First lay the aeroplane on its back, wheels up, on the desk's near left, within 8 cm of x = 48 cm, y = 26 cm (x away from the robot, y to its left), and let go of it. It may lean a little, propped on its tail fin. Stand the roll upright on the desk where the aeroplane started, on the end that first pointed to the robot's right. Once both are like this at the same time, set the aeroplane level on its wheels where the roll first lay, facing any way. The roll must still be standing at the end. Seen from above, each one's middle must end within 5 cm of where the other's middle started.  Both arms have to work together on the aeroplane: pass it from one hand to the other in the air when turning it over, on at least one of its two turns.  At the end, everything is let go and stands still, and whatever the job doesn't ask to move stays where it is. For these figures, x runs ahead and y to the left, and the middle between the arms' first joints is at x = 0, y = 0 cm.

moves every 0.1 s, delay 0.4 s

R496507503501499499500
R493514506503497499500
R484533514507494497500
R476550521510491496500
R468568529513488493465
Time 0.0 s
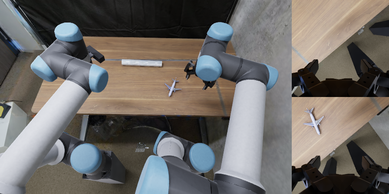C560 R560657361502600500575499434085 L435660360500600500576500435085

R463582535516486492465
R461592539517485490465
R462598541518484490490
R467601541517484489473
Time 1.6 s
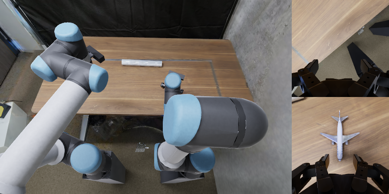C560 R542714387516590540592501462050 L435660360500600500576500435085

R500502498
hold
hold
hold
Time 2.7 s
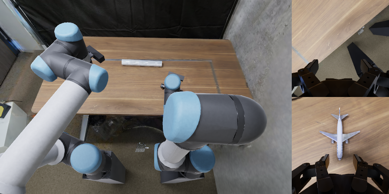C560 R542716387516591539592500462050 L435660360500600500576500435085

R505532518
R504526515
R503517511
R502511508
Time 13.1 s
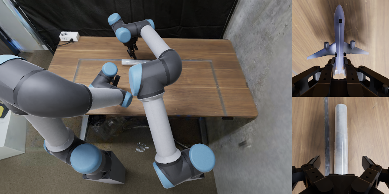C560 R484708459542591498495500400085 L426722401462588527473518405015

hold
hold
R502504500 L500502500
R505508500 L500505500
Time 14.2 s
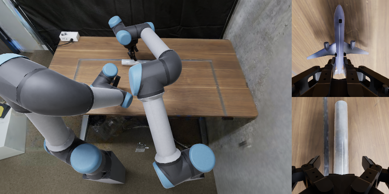C560 R485714459542591498496500400085 L426724401461588528473518405015

R514527499 L500504500
R510518499 L500502500500500500525
R507511499 L500501500500500500525
R505507499500500500460 L502496498500500500525
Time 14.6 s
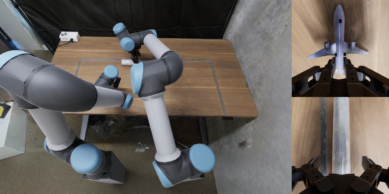C560 R490724459542591498496500400085 L426727401461588528473518405015

R504505499500500500460 L505490497500500500525
R503503499500500500460 L510478493500500500519
R503502500 L514467489
R502501500500500500460 L517461488
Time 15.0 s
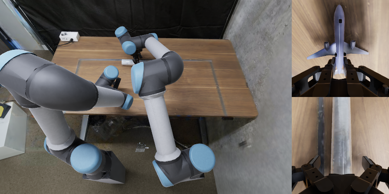C560 R492729459543590498496500400085 L426728401461588528473518405018

R502500500500500500460 L518458487
R501500500500500500460 L515465490
R500499500500500500460 L512472492
R500499500500500500460 L507481496
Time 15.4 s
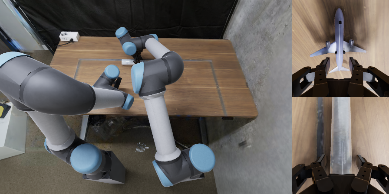C560 R493730459543590498496500400055 L428724400461588528473517405040

R500499500500500500460 L505488498
R500499500500500500460 L503492500
L502494500
L501496501
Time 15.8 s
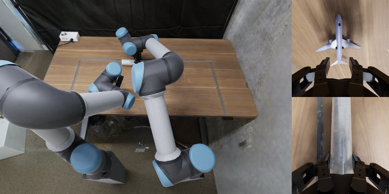C560 R493730459543590498496500400041 L432716397461588527473517405040

L501496501
L501497501
L500497501
hold
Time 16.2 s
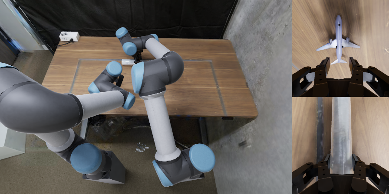C560 R493730459543590498496500400041 L432714396461588527473517405040

hold
hold
hold
hold
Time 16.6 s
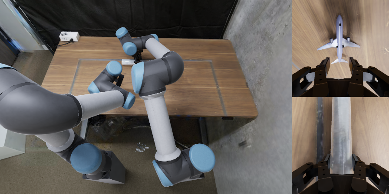C560 R493730459543590498496500400041 L433713397461588528473518405040

R500492500
R501485499501500501490
R505468495502500507490
R508454491504501512490
R515440483507502522490
R521431477509503530490
R530429468511504538490
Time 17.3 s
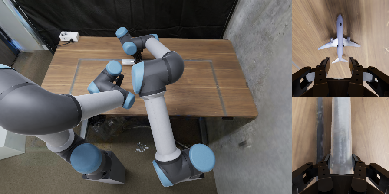C560 R494729459542591498496500400041 L432713397461588528473518405040

R536430462512504544490
R542435455512505547490
R547439450512505549490
R551445445512505550490
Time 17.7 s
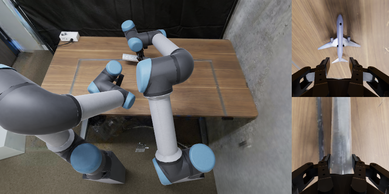C560 R497716455528596502494503400041 L432713397461588528473518405040

R554450442511505550490
R556457439510505551490
R558461438510505551490
R560468436509504551490
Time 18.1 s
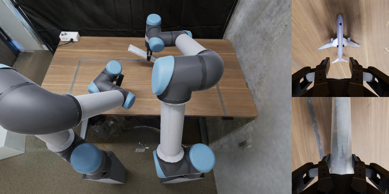C560 R507700446490599509487508401041 L432713397461588528473518405040

R562474436508504551490
R562485437507504547490
R562495438506504544490
R554506447505503534490
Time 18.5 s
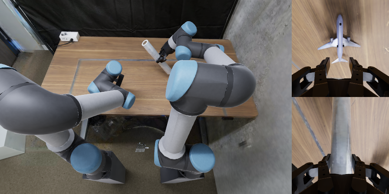C560 R521689431451585516480507402041 L432713397461588528473518405040

R547515454504503526490
R533516468503502517490
R522516478502502510490
R513512487501501506490
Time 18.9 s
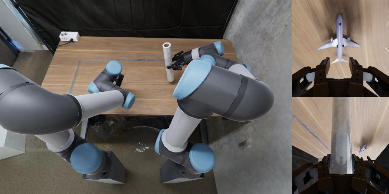C560 R537686416422559520476502403041 L432713397461588528473518405040

R507509493500501503490
R503506497
R501504499
R500503500
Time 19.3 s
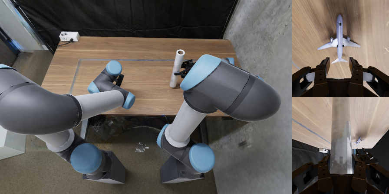C560 R546689407414545523474500403041 L432713397461588528473518405040

R500503500
R500503500
hold
hold
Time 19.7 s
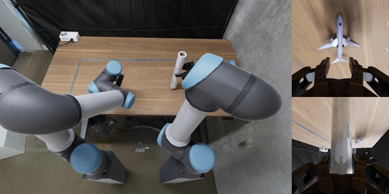C560 R547690406413543524474500403041 L432713397461588528473518405040

hold
hold
hold
hold
R500501500
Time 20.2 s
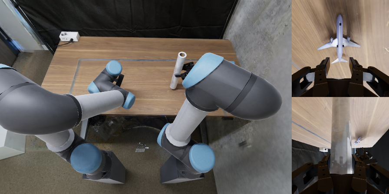C560 R547691406413543524474499404041 L432713397461588528473518405040

R500503500
R500507500
R500511500
R500513500
R500514500
R500511500
R500509500
R500506500
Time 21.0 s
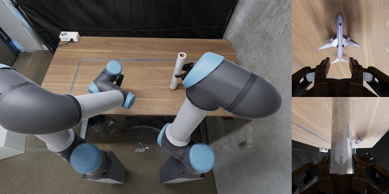C560 R548692406413543524474500404041 L432713397461588528473518405040

R500503500
hold
hold
hold
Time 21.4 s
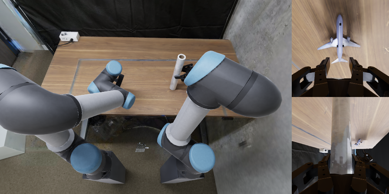C560 R548695406413543524474500404041 L432713397461588528473518405040

hold
R500500499500499500540
R500500499500499500540
R501500499500500500540
R501499500500500500540
